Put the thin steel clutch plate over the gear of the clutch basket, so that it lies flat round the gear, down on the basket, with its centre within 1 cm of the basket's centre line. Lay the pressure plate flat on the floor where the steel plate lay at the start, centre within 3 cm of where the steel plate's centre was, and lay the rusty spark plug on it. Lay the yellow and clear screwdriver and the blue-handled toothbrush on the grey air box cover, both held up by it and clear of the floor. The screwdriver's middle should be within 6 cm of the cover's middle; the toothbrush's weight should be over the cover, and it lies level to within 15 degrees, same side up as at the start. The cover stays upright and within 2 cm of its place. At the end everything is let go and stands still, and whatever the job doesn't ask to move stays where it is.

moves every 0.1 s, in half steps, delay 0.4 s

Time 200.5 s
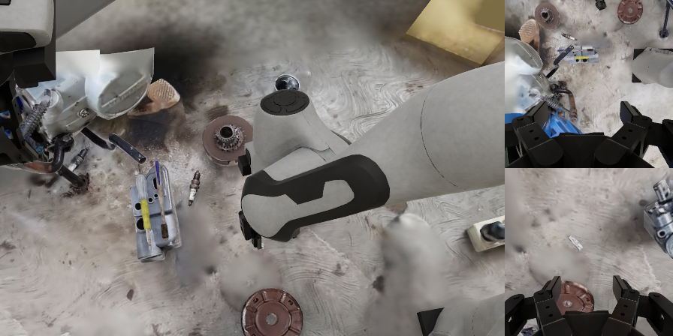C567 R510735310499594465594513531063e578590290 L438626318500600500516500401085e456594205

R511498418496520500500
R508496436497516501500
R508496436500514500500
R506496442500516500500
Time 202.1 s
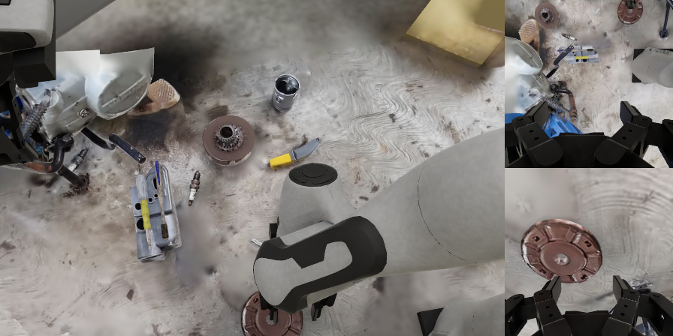C567 R518741278498587452600507507063e577588283 L438626318500600500516500401085e456594205

R485514494
R484508496
R482504497502502505500
R481502499501502507500
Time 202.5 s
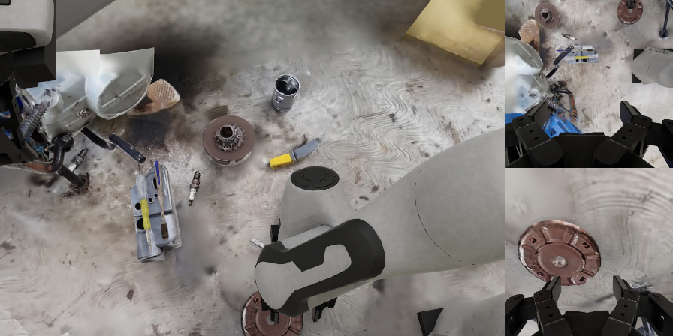C567 R519743277498588453600506506063e577589283 L438626318500600500516500401085e456594205

R481500499501502507500
R484500498
R487500499
R491500501
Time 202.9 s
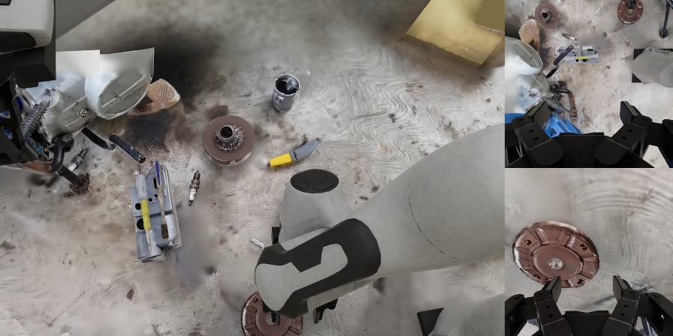C567 R519744277497588453600506505063e576589284 L438626318500600500516500401085e456594205

R493500501
R496502500
hold
hold
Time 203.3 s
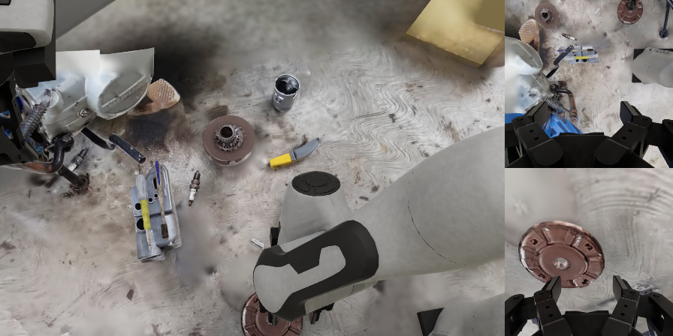C567 R517744277495588453600508505063e575589284 L438626318500600500516500401085e456594205

hold
hold
hold
hold
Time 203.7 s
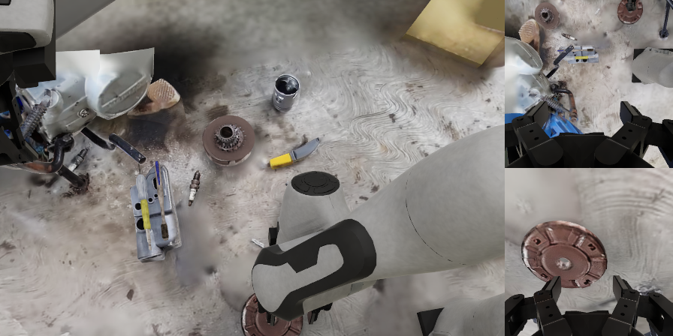C567 R517744277495588453599509506063e575589284 L438626318500600500516500401085e456594205

R501508503
R501516503
R504520501
R503524499
R503524499
R500520500
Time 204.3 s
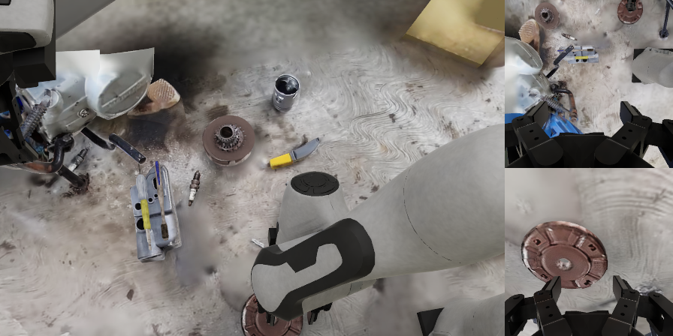C567 R516744277495588453599509506063e574590285 L438626318500600500516500401085e456594205

R497518501
R497516501
R497512501
R499508502
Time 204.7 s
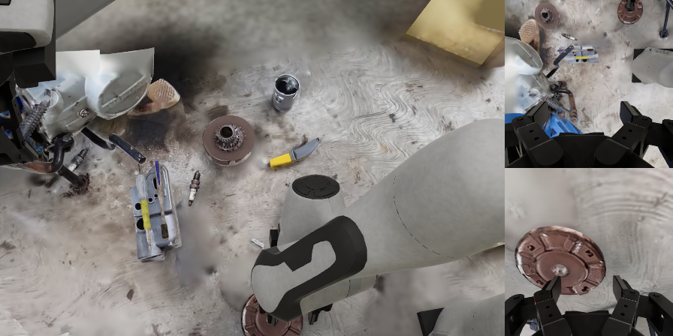C567 R517748277495588453599509506063e572591288 L438626318500600500516500401085e456594205

R499504502
hold
R499500504
R499500504
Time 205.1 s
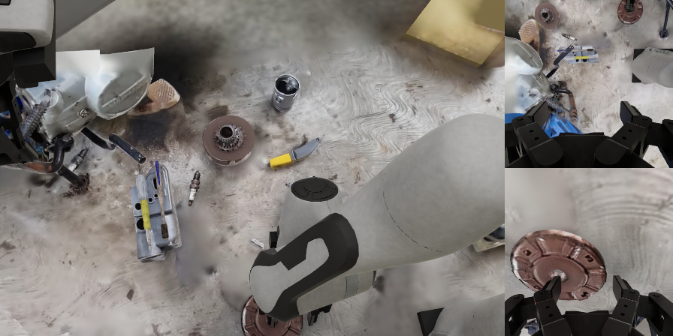C567 R517750276495588453599508506063e570592290 L438626318500600500516500401085e456594205

hold
hold
hold
hold
hold
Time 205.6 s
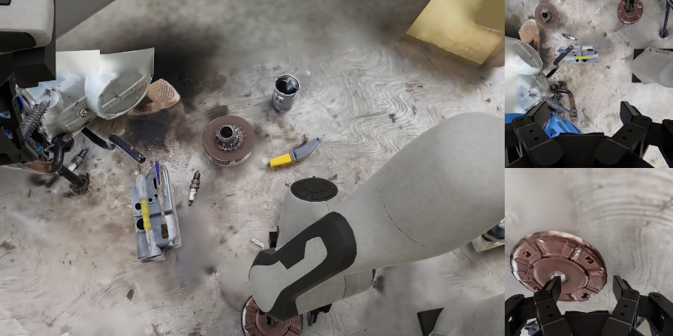C567 R517750277495588453599509505063e570593290 L438626318500600500516500401085e456594205

R501500498500500500478
R501500498500500500478
R500500500500500500478
R505502498501500498490
R505500498501500498489
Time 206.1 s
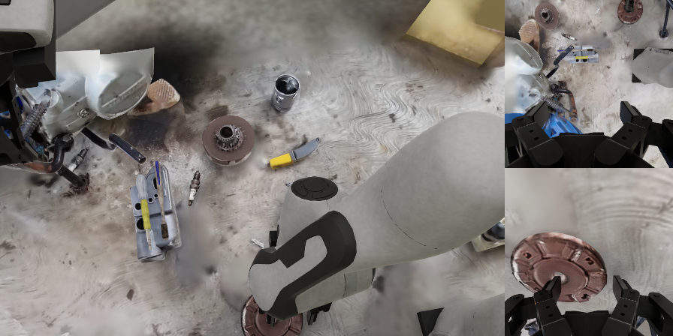C567 R517750277495588453599509505062e570593290 L438626318500600500516500401085e456594205

R505500498501500498489
R505500498
R505500498
R505500498
R505500498
R505486498
R503470499
R485454500501502498490
R466438504501506496490
R437432512503508497490
R412428516505510498490
R400432518504512500490
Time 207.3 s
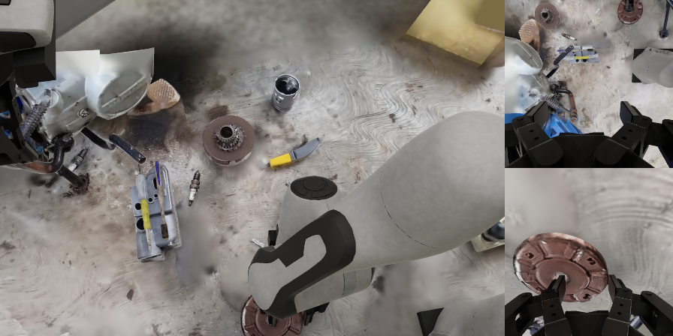C567 R516749277495588452600508504052e570592290 L438626318500600500516500401085e456594205

R396440517504512500490
R398446518504512500490
R396452517503514497490
R421462516501510496490
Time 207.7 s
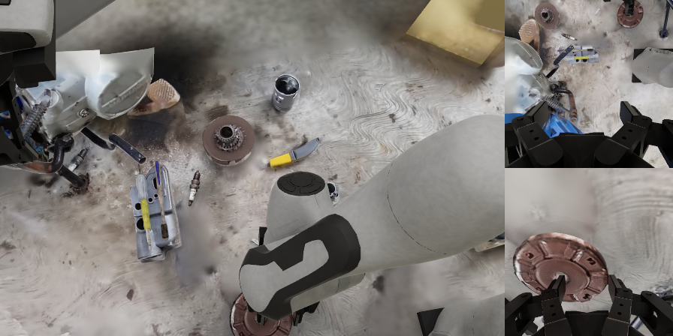C567 R507743277493588453600507498052e572591287 L438626318500600500516500401085e456594205

R416466512501510498490
R411470512501510498490
R399468511501512498490
R415472509501508498490
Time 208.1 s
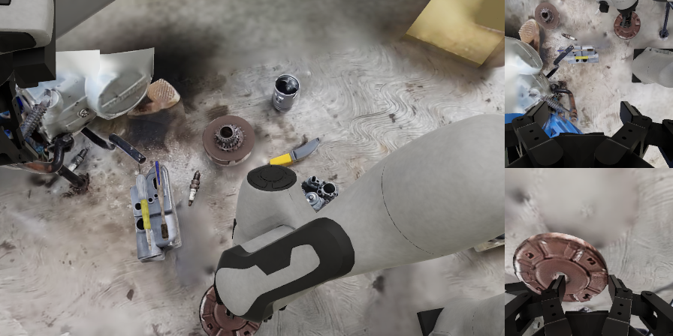C567 R494737279490589456599506491052e571592287 L438626318500600500516500401085e456594205

R410470509500508500490
R406468510500510500490
R397466510503512499490
R414468511503508499490
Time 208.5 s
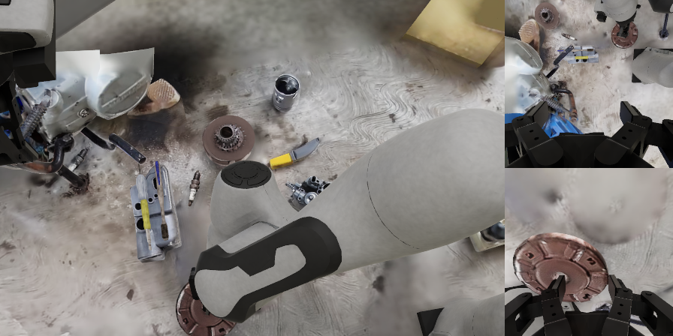C567 R483735279488589457599506485052e568593288 L438626318500600500516500401085e456594205

R408470510500508500490
R405470512498508499490
R393470515498510499490
R411472514498506499490
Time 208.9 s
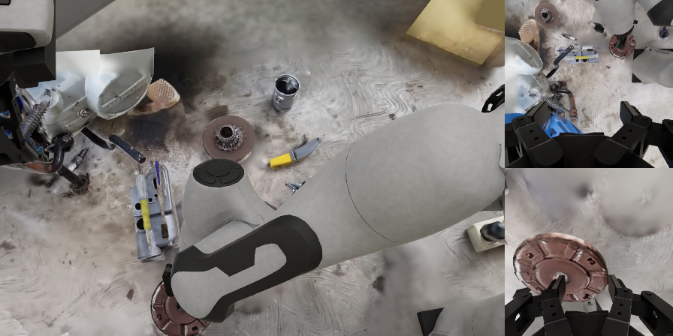C567 R472733279486590458598506479052e563596290 L438626318500600500516500401085e456594205

R405478516497508501490
R401482516497510501490
R391484519496512500490
R412482515498508499490
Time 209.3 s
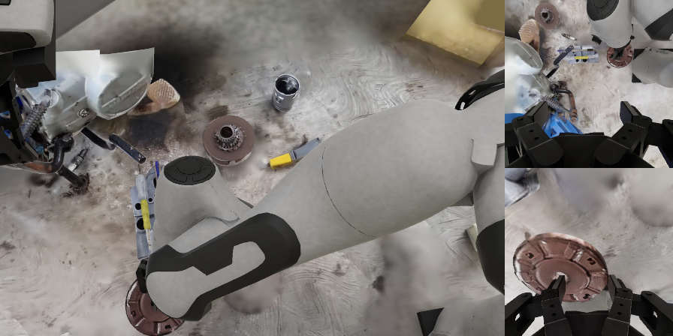C567 R461731280484589457596505474052e559599292 L438626318500600500516500401085e456594205

R411492514500512500490
R408502515502518501490
R408504515504520501490
R403516515505524504490
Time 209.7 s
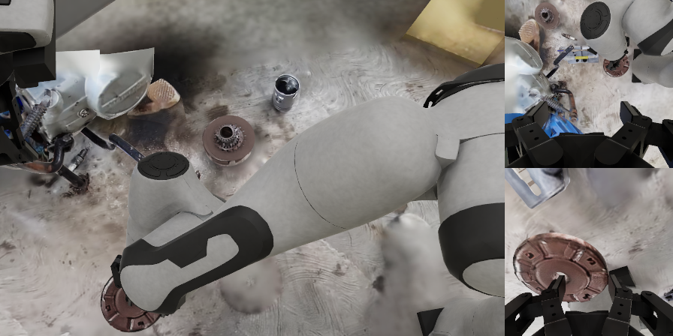C567 R450732281481588456595504468052e553605295 L438626318500600500516500401085e456594205

R404524513507528505490
R418520512507524505490
R429518510507520505490
R435512511506518507490
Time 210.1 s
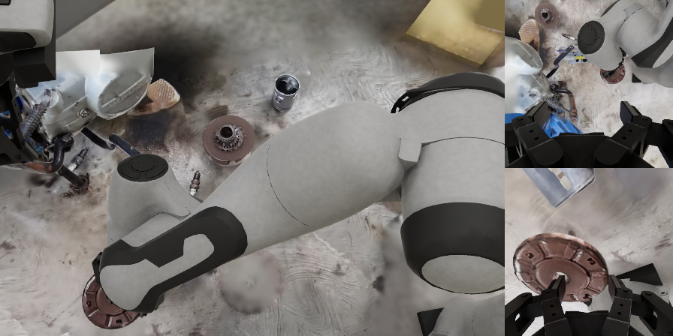C567 R440737282478588457591503459052e546611296 L438626318500600500516500401085e456594205

R443500514506516507490
R449496514506512507490
R454492512504508506490
R459488512504508506490
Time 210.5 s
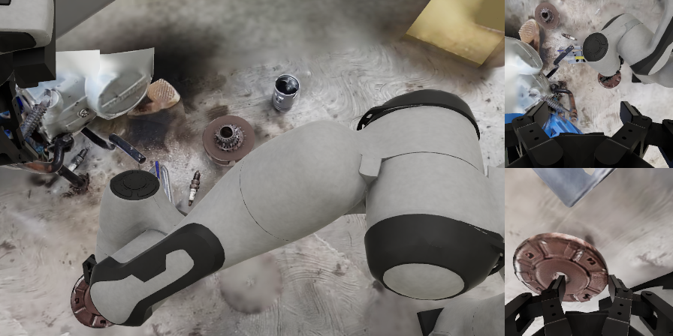C567 R433745282473588462586504449052e540618296 L438626318500600500516500401085e456594205

R461480510504506506490
R465484512502504505490
R468490511502504505490
R470492512502504505490
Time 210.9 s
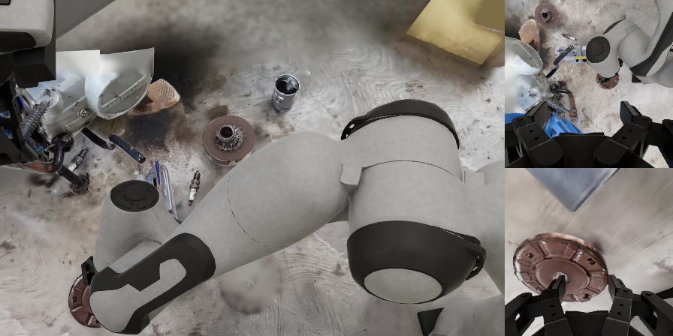C567 R431749282470589464583505445052e538621295 L438626318500600500516500401085e456594205

R470498512
R470502512
R472502510
R472502510
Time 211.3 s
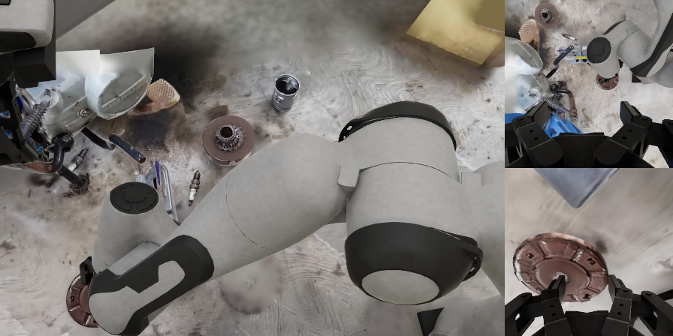C567 R430749282470589465583506444052e537622295 L438626318500600500516500401085e456594205

R472502510
R472502510
R472502510
R472502510
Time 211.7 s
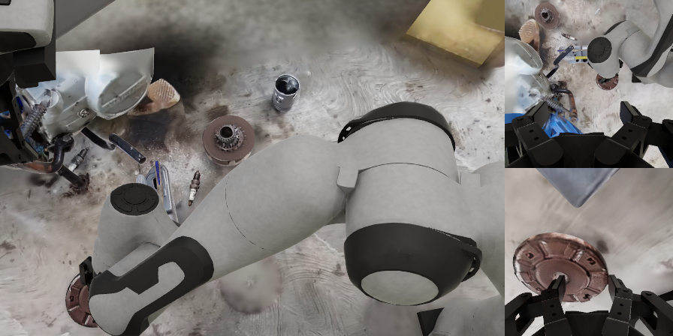C567 R430749282469589465583507444052e537622295 L438626318500600500516500401085e456594205

R472502510
R472502510
R472500510
R472500510
R472500510
R472500510
R472500510
R487500506501500503490
R502502501500498500490
R502502501500498500514
R502502501500498500508
R502502501500498500508
hold
R499492504
R499492504
R499492504
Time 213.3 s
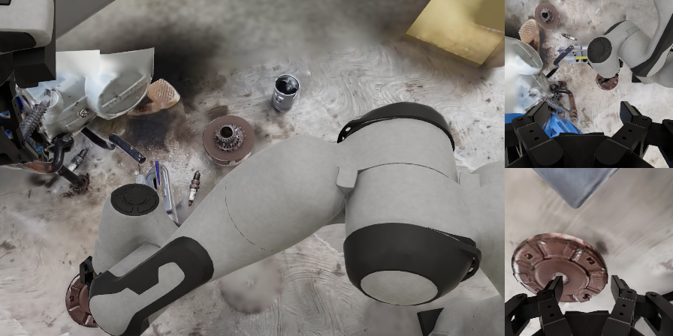C567 R430750282469589465583506444060e537622295 L438626318500600500516500401085e456594205

R499492504
R499494502
R499494502
R499494502
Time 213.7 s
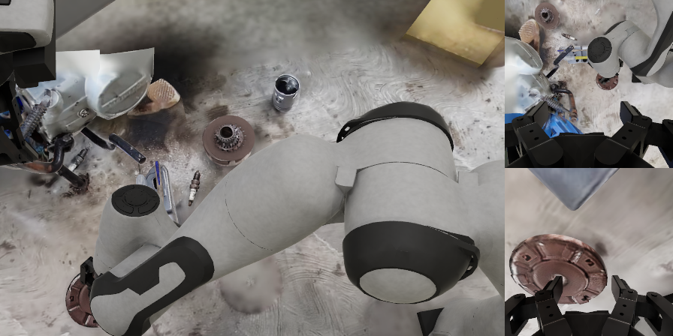C567 R430750282469589465583507445060e537622296 L438626318500600500516500401085e456594205

R502470505
R505444509501502498500
R526420527502502490470
R545400544503504482470
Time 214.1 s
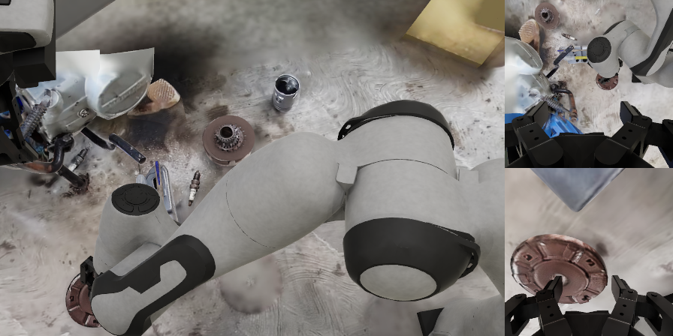C567 R430750282469589465583507445060e538621296 L438626318500600500516500401085e456594205

R580394560513502484471
R608396569520500488484
R620416561525498497500
R625436548526496500500
R619450541526494504500
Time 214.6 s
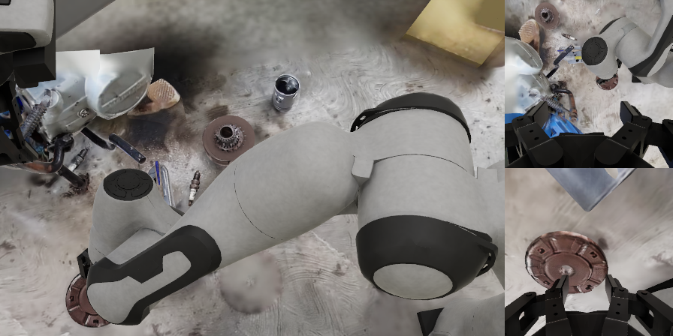C567 R432740288474590465583503445031e542615295 L438626318500600500516500401085e456594205

R590466529521494506500
R582474537521492506500
R578480546521490506500
R578482557523488507500
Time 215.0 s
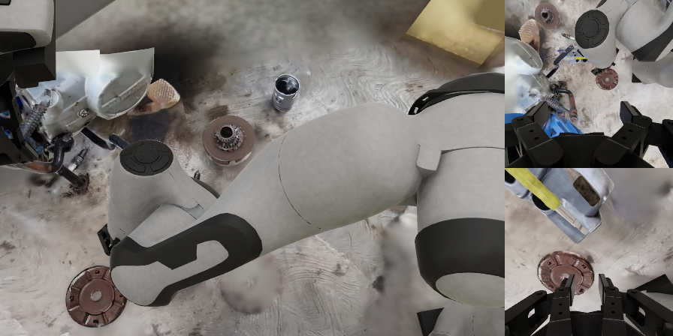C567 R447730297476594475584508446029e553604292 L438626318500600500516500401085e456594205

R580488569523488507500
R577494576522486504500
R573498581520486504500
R555496561516490502500
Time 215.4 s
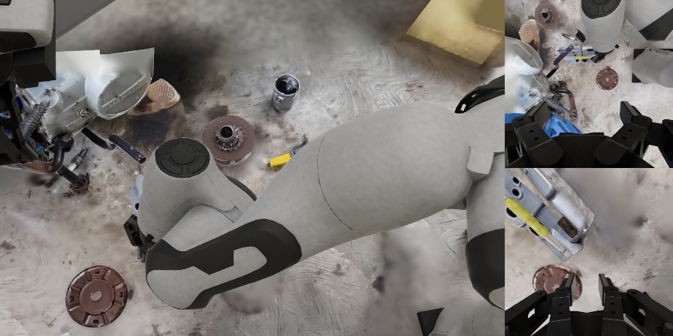C567 R457728302474595482586514451029e560598290 L438626318500600500516500401085e456594205

R543500565516488502500
R536502571516486502500
R535506581517484500500
R525512594517484500500
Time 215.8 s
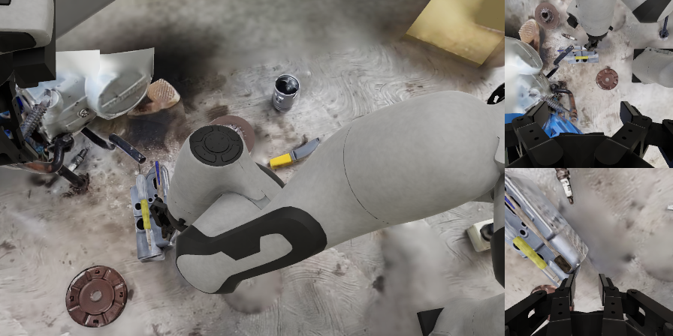C567 R467730313474596489589519458029e564595290 L438626318500600500516500401085e456594205

R512518600520482499500
R500522597517482500500
R480528593517482500500
R466530585514484501500
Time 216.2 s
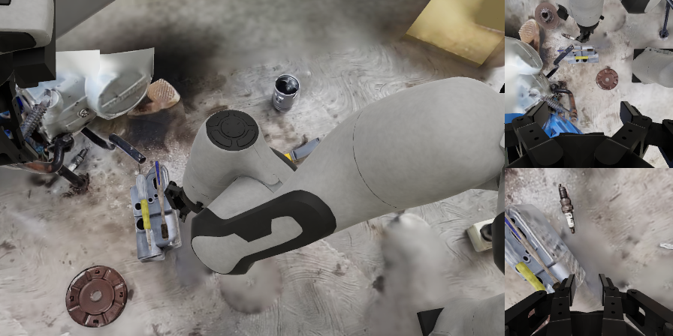C567 R472731324476597494592520465029e565596293 L438626318500600500516500401085e456594205

R461528577514486501500
R463522556510488502500
R467522545508490501500
R470520538507492503500
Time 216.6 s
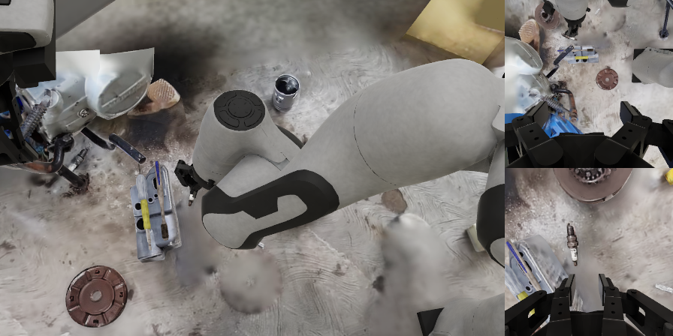C567 R475734337478598499595521475029e564598296 L438626318500600500516500401085e456594205

R473520535507492503500
R474518533507494503500
R476514527507496503500
R478514522506496502500
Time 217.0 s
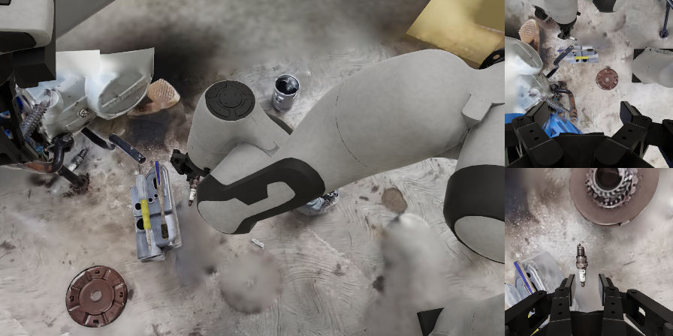C567 R472737343479598502596521480029e560601300 L438626318500600500516500401085e456594205

R480514518506496502500
R481516514506498502500
R481518514505498504500
R481514514505498504500
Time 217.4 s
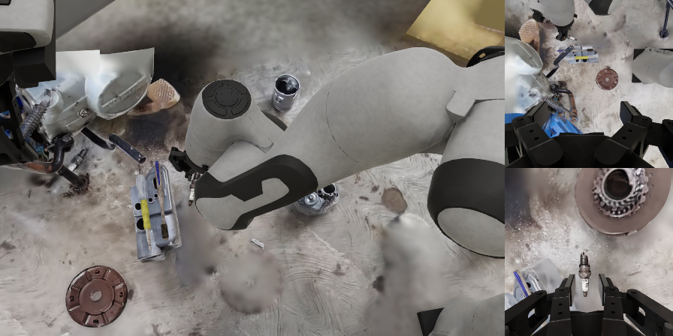C567 R471740345479598503596521482029e558603302 L438626318500600500516500401085e456594205

R482510512505498504500
R482504512
R482500512
R482498512
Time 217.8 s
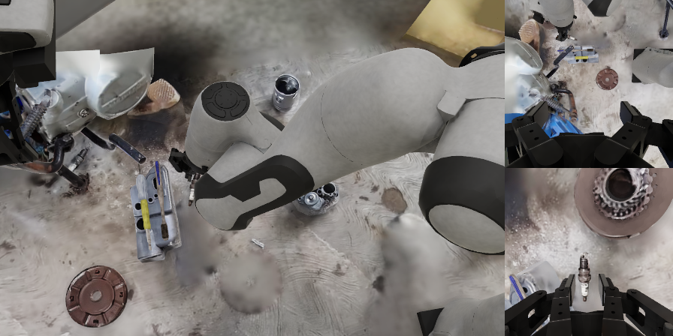C567 R471742346479598503596521482029e557605303 L438626318500600500516500401085e456594205

R484498513
R486498509
R491500507
R495502502
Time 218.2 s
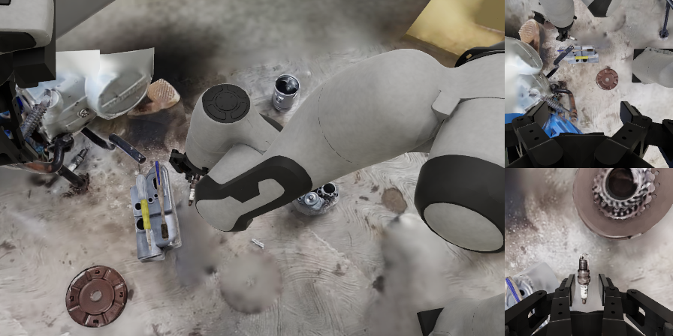C567 R470743346478598503596522482029e557606303 L438626318500600500516500401085e456594205

hold
hold
hold
hold
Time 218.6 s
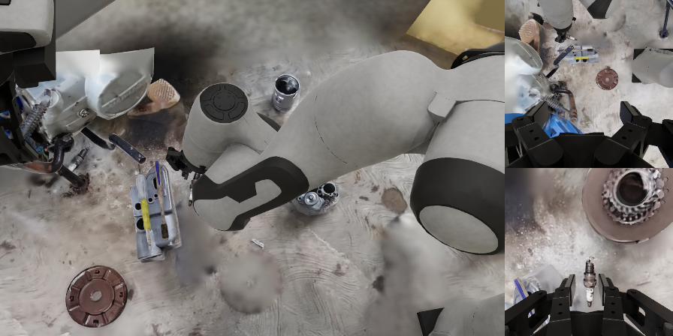C567 R468743347477597505596523484029e556606303 L438626318500600500516500401085e456594205

hold
R500506494
R497514490
R497514490
R499520491
R500522494
R501522496
R501524498
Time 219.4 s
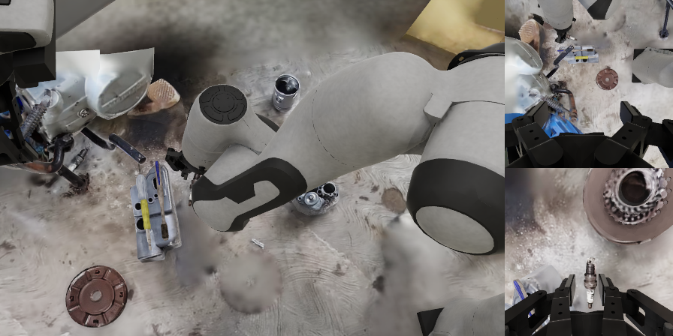C567 R468744347477597505596523484029e555607303 L438626318500600500516500401085e456594205

R499520497
R498518499
R496516499
R496510500
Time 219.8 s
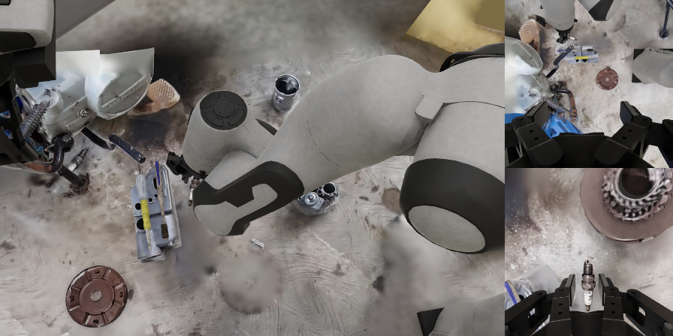C567 R469747346477597505596523484029e554608304 L438626318500600500516500401085e456594205

R496506500
R496504500
R498502499
hold
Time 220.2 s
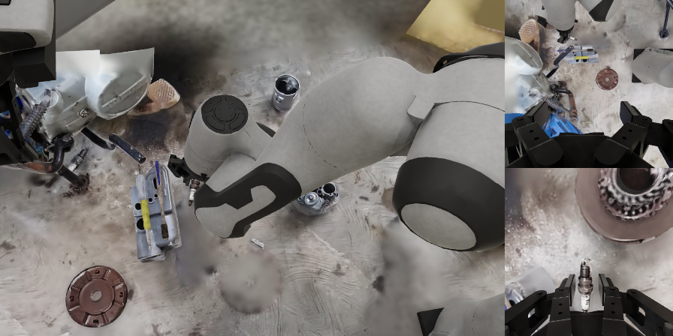C567 R469749346478597505596523484029e553609305 L438626318500600500516500401085e456594205

hold
R498500499500500500471
R498500499500500500471
R498500499500500500471
R500500500500500500485
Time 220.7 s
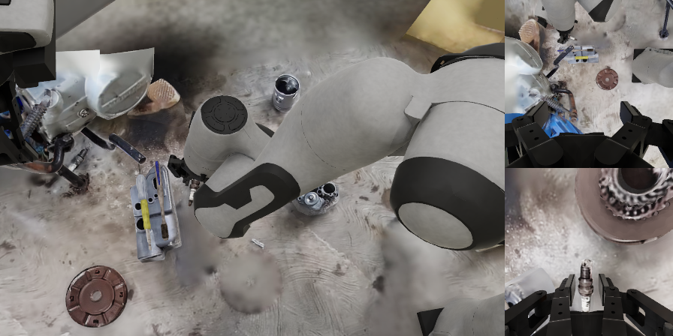C567 R468750346477597505596523484029e552610305 L438626318500600500516500401085e456594205

R500500500500500500485
R500500500500500500485
hold
hold
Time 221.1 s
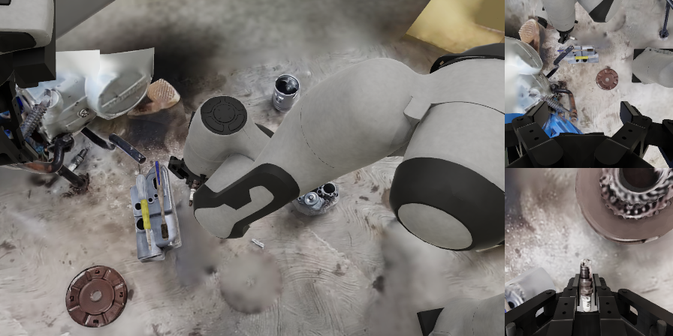C567 R468750346477597505596523484015e552610305 L438626318500600500516500401085e456594205

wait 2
R501480498
R503460497500498500490
R513448477499492502490
R526438457500486504490
R543442429500478504490
R560450408501474507490
R572458400503470508490
R566468421501476507490
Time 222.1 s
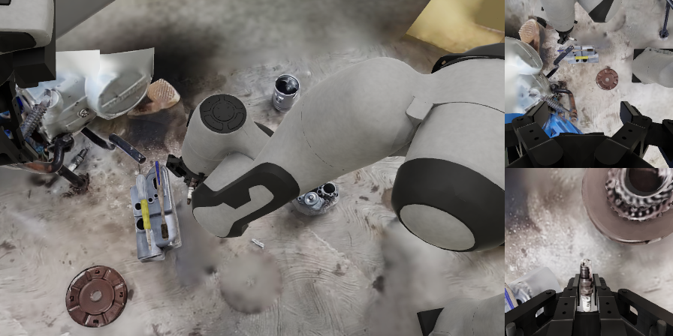C567 R467747346476597505596525486015e554608304 L438626318500600500516500401085e456594205

R562468421504474506490
R553466420505470504490
R549464416507468505490
R539458408507464503490
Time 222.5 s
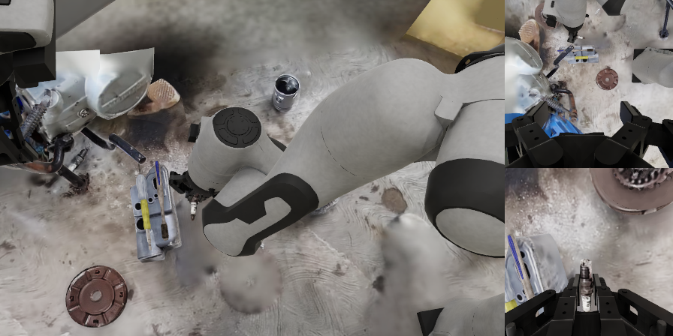C567 R471743333471596502596529499015e559603302 L438626318500600500516500401085e456594205

R529452406510462502490
R527456422509466499490
R514452426512462498490
R506452427510458496490
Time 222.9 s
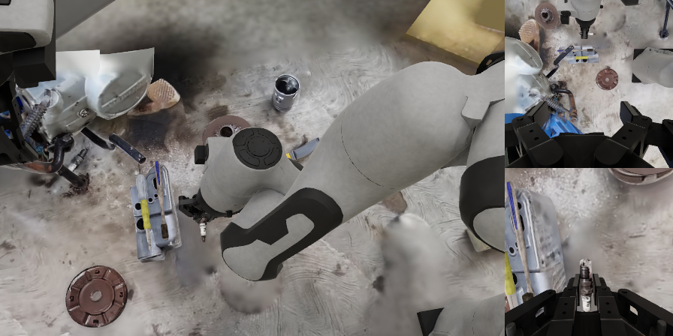C567 R474740322468595498594532514015e563599300 L438626318500600500516500401085e456594205

R509460441509464493490
R496460440510460491490
R484460442510454491490
R487466458507462492490
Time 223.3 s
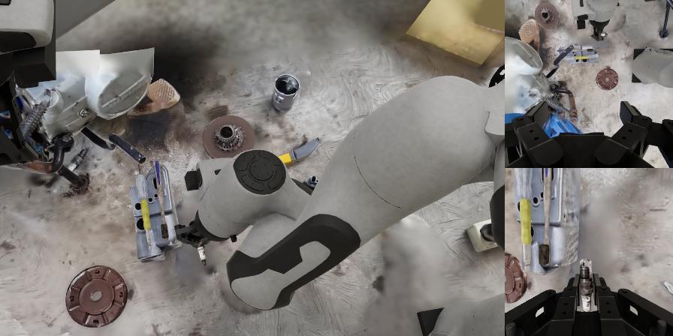C567 R472735310467594496589533531015e566596296 L438626318500600500516500401085e456594205

R472472461506460491490
R464478466506456491490
R447488472502450490490
R427500473499448491490
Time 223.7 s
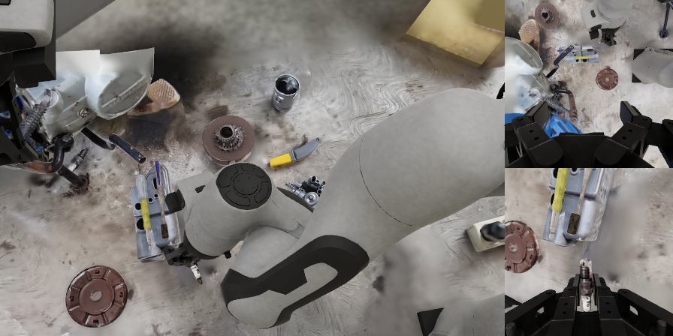C567 R468731300470595492582531548015e567595293 L438626318500600500516500401085e456594205

R436510481497460492490
R430524487496464494490
R424532491497466492490
R415534492499464493490
